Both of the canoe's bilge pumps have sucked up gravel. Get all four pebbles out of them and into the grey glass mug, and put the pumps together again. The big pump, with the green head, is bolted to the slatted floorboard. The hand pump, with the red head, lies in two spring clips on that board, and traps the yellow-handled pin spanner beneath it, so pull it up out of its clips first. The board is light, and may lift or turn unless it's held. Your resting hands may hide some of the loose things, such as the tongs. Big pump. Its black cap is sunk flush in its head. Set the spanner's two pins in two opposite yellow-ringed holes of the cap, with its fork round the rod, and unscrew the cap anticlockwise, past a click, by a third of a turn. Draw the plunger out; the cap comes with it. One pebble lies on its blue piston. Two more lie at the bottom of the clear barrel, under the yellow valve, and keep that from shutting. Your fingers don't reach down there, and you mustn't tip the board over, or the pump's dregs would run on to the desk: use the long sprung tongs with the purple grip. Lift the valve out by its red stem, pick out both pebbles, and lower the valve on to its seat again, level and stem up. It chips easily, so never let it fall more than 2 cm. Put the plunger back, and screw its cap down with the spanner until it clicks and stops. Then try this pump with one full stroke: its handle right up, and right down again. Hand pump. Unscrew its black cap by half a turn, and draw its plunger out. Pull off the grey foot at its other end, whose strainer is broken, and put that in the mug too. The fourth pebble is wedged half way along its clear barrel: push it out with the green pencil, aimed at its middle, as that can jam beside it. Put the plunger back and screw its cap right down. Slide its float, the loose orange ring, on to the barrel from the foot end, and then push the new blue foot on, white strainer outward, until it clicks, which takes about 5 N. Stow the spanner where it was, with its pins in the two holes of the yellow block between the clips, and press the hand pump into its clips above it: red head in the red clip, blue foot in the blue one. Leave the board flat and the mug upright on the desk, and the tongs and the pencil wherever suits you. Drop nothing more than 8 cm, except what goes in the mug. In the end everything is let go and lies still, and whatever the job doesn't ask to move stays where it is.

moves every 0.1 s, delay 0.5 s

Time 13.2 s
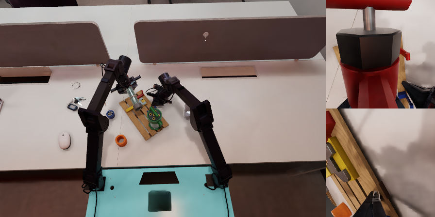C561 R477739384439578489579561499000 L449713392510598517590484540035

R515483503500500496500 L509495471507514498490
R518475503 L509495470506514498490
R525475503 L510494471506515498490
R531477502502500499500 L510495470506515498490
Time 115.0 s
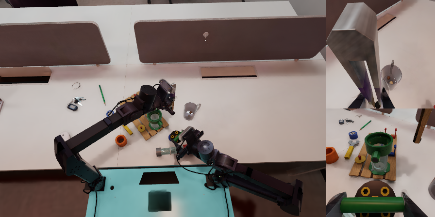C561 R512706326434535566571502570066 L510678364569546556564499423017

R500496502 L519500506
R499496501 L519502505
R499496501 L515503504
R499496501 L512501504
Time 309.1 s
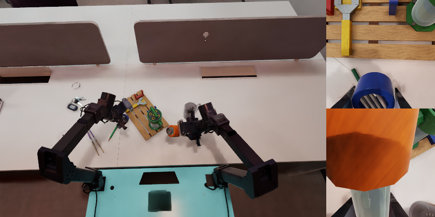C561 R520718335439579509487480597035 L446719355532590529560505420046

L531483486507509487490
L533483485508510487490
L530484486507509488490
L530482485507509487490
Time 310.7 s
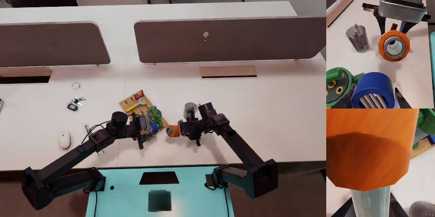C561 R520718335439579509487480597035 L488698331584548527525510404046

L511500500501502497490
L511499500501502497490
L510499500502502497490
L510499501502502497490
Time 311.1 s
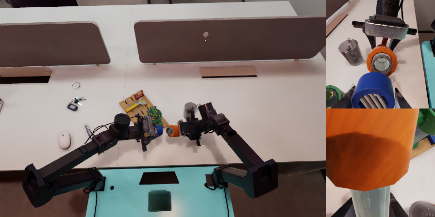C561 R520718335439579509487480597035 L493695328589540522519512402046

L508498501502501497490
L505498500
L503497501
L502498501
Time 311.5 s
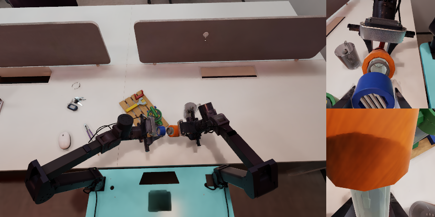C561 R520718335439579509487480597035 L497696328590539520517512402046

L502497501
L503497501
L503497501
L502497501
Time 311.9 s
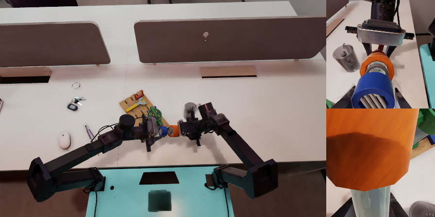C561 R520718335439579509487480597035 L498696328590538520516512402046

L502497502
L502497502
L503497501
L503497500
L503497501
L502497501
L506499502
L510501502502501499490
L512499502
L511494502502500499490
L510491503502499502490
L508492503501498506490
L506497502500498511490
L505499501500497513490
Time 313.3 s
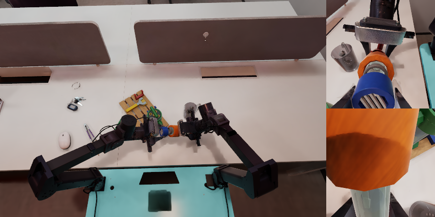C561 R520718335439579509487480597035 L500698328590539519516512402046

L505499501500497514490
L504499501500497514490
R498499499 L505500502500499508490
R497498499499499501490 L505502502
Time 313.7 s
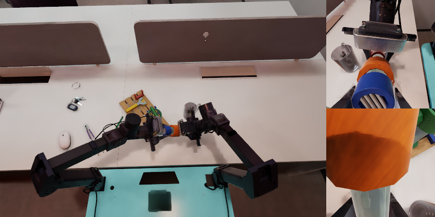C561 R521718335439579509488480597035 L502696328587545521517512402046

R497497499499499502490 L506502503
R496496499500499503490 L507501503
R494494499500499504490 L508502503
R491493499500498505490 L508503503
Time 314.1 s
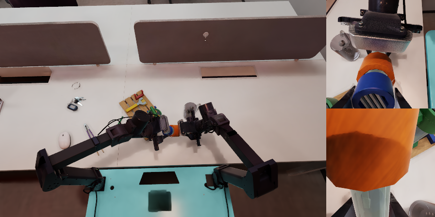C561 R520718335439579509488480597035 L503697328576560523519513403046

R491492498500498506490 L508501503502501498490
R490492498500497506490 L506500502
R492493499500498505490 L505499502
R492493499500498505490 L504499502
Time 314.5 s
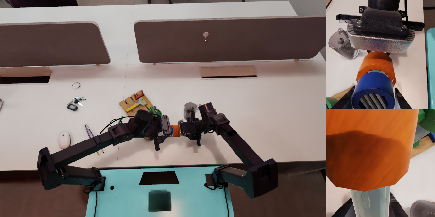C561 R521718335440580509488480597035 L504698329575562522518513403046

R492493498500498505490 L504499502
R492493498500498505490 L505499502
R492493499500498505490 L504499502
R492493499500498505490 L504499502
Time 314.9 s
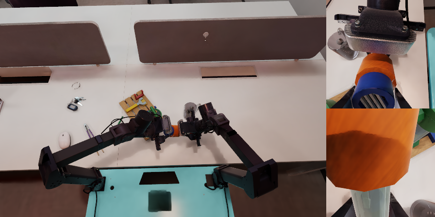C561 R521718335440579509488480597035 L504699329575562522518513403046

R492493498500498505490 L504499502
R492493498500498505490 L504499502
R492493499500498505490 L504499502
R492493498500498505490 L504499502
R492493498500497506490 L503499502
R491493498500497506490 L503499501
R490493497500497506490 L502499500
R490493497500497506490
R490493497500497506490
R490493497500497506490
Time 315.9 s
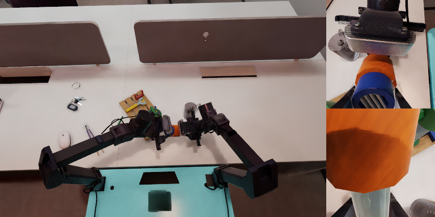C561 R521718335440580509489480597035 L505699329576561523518514403046

R490493497500497506490
R490493497500497506490
R490492497500497506490
R490493497499497506490
R491493497499497506490
R492494498500497505490 L499498500
R494495498500498503490 L497496499
R494495498500498503490 L496496499
R497497499 L495495499
